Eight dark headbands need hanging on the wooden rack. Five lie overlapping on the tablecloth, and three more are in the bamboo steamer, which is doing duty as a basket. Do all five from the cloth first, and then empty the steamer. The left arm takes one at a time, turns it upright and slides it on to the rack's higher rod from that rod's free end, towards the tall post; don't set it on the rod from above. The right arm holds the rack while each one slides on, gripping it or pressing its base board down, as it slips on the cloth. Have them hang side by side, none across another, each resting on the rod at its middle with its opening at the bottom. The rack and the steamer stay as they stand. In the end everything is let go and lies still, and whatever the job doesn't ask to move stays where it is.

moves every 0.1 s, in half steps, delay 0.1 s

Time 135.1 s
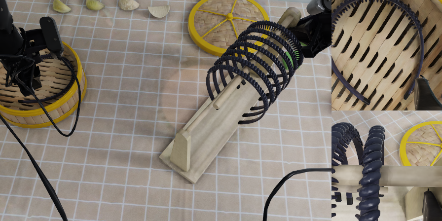C560 R561639378438562549560498580011 L431663364506599512537509407017

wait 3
L504526500494502499500
L504554500489506495500
L506568499487506496500
L506570501489504495500
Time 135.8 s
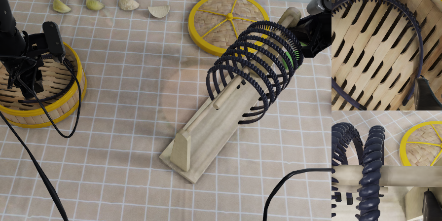C560 R561639378438562549560498580011 L431668363507599507535504406017

L506558501
L504548501
L504536501
L504528501
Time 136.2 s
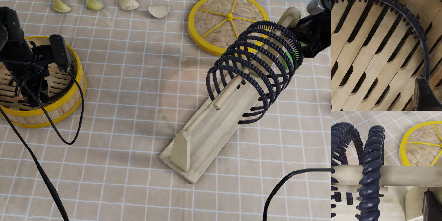C560 R561639378438562549560498580011 L432677363509600503534500406017

L504520501
L504518500
L504514500
L504512498
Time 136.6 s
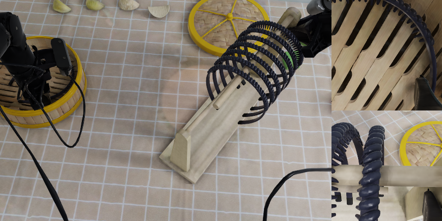C560 R561639378438562549560498580011 L432679363509600503534500406017

L504510500
L504508500
L504506500502502500484
L504506500502502500484
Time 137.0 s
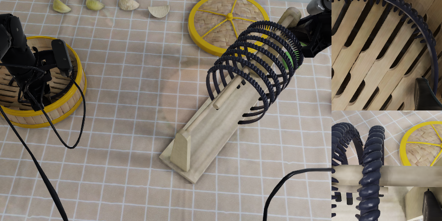C560 R561639378438562549560498580011 L432680363509600503534500406010

L504506498
L504504498
L502504498
L502504498
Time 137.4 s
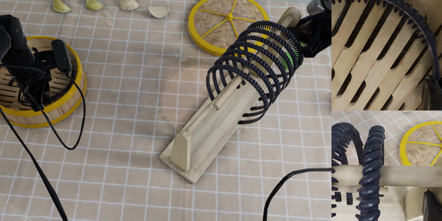C560 R561639378438562549560498580011 L432680364509599504534501406003

L502488498
L500472498
L500456498
L500438500
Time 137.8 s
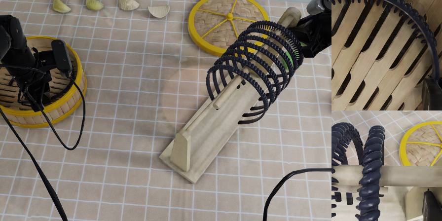C560 R561639378438562549560498580011 L432680363509600504533500406003

L500418502508498501498
L500408502514498500498
L500416500514498500498
L498430500512498501498
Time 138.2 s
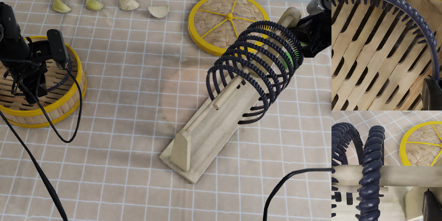C560 R561639378438562549560498580011 L432670363510599507533503406003

L498452500506498501498
L498468502
L498478502
L496480502
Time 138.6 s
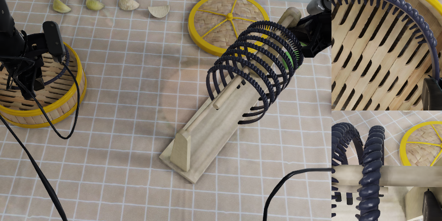C560 R561639378438562549560498580011 L432665363510599509533506406003

L496480502
L496482502
L498484502
L498488500
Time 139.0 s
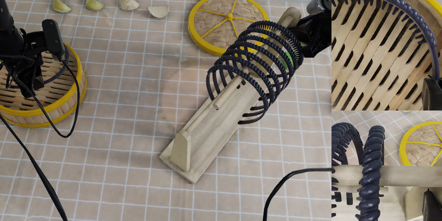C560 R561639378438562549560498580011 L433664363510599510534506406003

L498494500
hold
hold
hold
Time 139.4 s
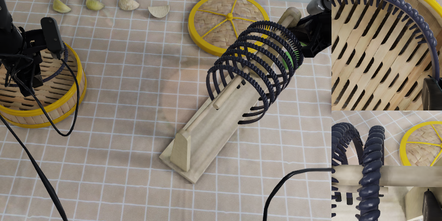C560 R561639378438562549560498580011 L432663363509599511534507406003

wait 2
L530492496509500493498
L557486491517502488498
L561486490516502486498
L575488491518500482498
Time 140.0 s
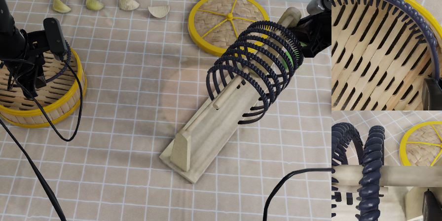C560 R561639378438562549560498580011 L435661362510599513534509406003

L581486490520500479498
L591484487523500477498
L567488492518498482498
L567488492518498482498
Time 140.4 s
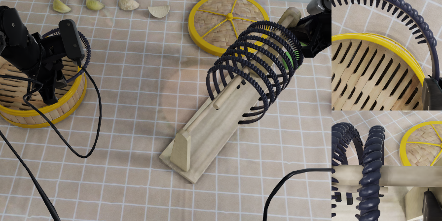C560 R561639378438562549560498580011 L448658359520595525533518407003

L573484489520498479498
L585482486523498477498
L591478483523496473498
L590476481525496473498
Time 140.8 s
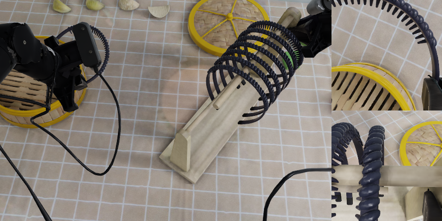C560 R561639378438562549560498580011 L460655357529589535535525410003

L584476482523494473498
L582474478523494473498
L582472476523494471498
L576474477523494473498
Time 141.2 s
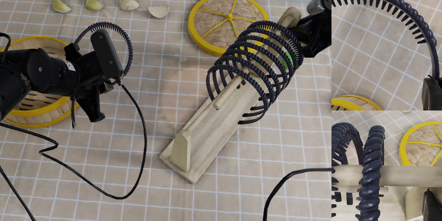C560 R561639378438562549560498580011 L473650353539579547539532414003

L573472475523494471498
L573470473522492469498
L565472474519492472498
L565468472518492470498
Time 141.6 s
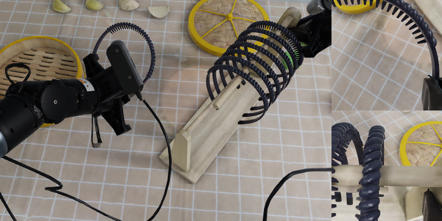C560 R561639378438562549560498580011 L486646347549566557545536418003

L565466468518492468498
L557468469516492470498
L554468465516492470498
L554464461518492468498
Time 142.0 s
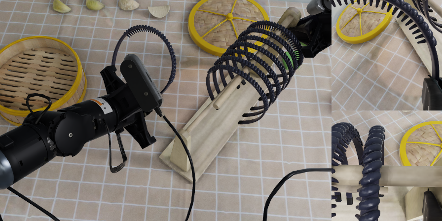C560 R561639378438562549560498580011 L497641341558552563552537423003

L546468464516492470498
L545466460514492468498
L545464456514490468498
L539468459512490470498
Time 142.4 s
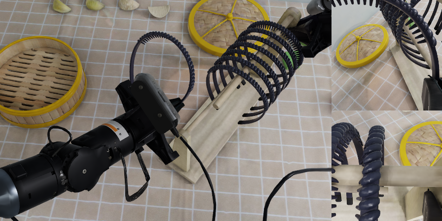C560 R561639378438562549560498580011 L506635333564536568558535427003

L539470459514490468498
L543474456514490468498
L534484468511490474498
L531502476509490479498
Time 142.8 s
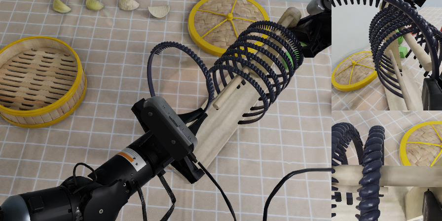C560 R561639378438562549560498580011 L515629325567518572566530431003

L532514480507488479498
L531528490508488483498
L526536499510488487498
L518546514511488491498
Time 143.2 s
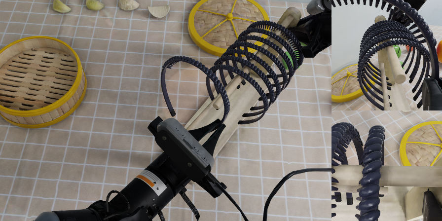C560 R561639378438562549560498580011 L521631321565508575572525435003

L515552522511490495498
L517552524510492499498
L519552526510494501498
L529544523508494499498
